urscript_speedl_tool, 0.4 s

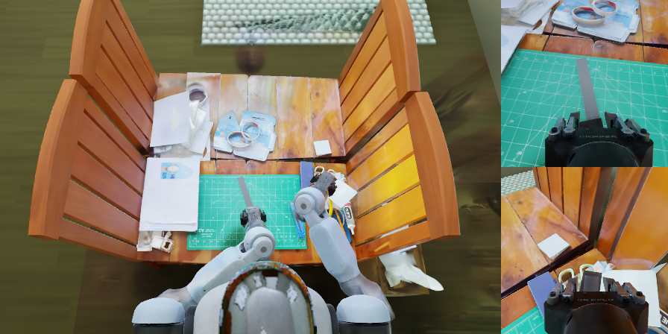R 304 1287 471, 39 75 54, 81 0 -59, 43. L 7 1333 360, -8 82 57, 99 0 14, 43. Camera 1360, 0 93 37, 100 0 0

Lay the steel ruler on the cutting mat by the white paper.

speedl(in_tool([0.008, 0.002, -0.025, 0.04, 0.02, -0.06]), a=5) # right
rq_move(149) # right
speedl(in_tool([0.001, 0.002, 0.000, 0.00, 0.00, 0.00]), a=5) # left
rq_move(151) # left
